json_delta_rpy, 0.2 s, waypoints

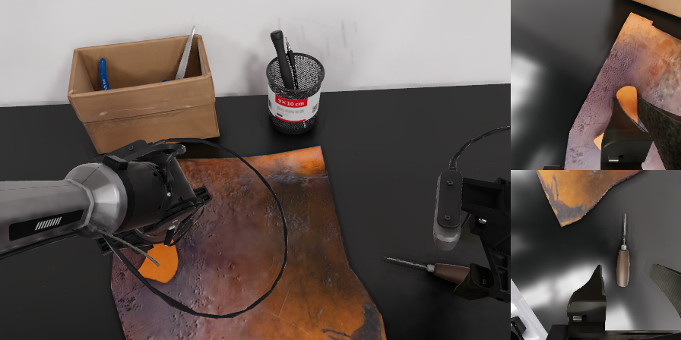R 290 -226 55, 5 17 -98, 94 -33 -1, 72. L 376 165 20, 36 21 -91, 50 -87 -1, 28. Camera 40 30 575, 61 -1 -79, -4 -100 -2

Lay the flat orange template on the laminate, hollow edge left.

{"right": {"position": {"x": 1.5, "y": -0.2, "z": -1.2}, "rotation": {"roll": -0.3, "pitch": -0.3, "yaw": -0.4}}, "left": {"position": {"x": 1.1, "y": -0.6, "z": -0.1}, "rotation": {"roll": 0.1, "pitch": -0.3, "yaw": -0.6}, "grip": 0.00}}
